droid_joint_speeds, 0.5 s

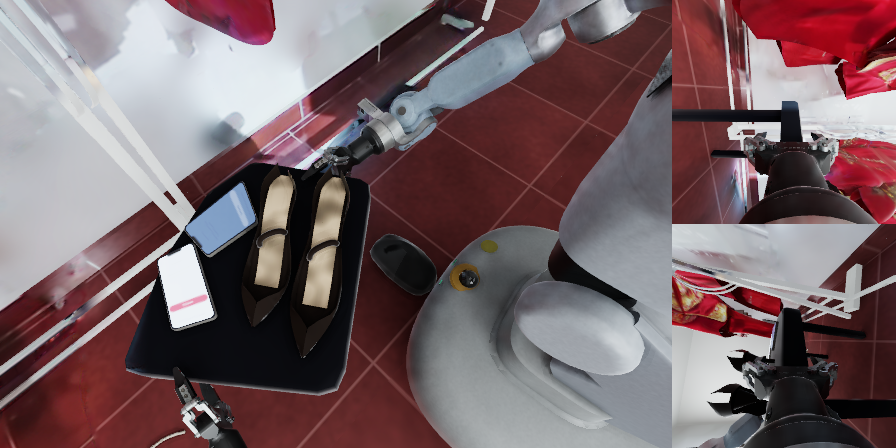R joints -17 66 -56 51 117 -22 -40, 508 88 400, 27 95 -16, 9 -19 -98, 103. L joints 66 -44 -4 -46 -127 23 61, 431 493 390, 97 -24 -1, 1 -1 100, 103. Camera 164 375 1040, 33 -35 -88, -78 -62 -4

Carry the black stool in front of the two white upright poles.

[-0.01, -0.13, 0.00, 0.10, -0.01, -0.01, -0.03, 0.00, 0.08, 0.03, -0.02, -0.04, -0.01, -0.05, 0.03, 0.00]
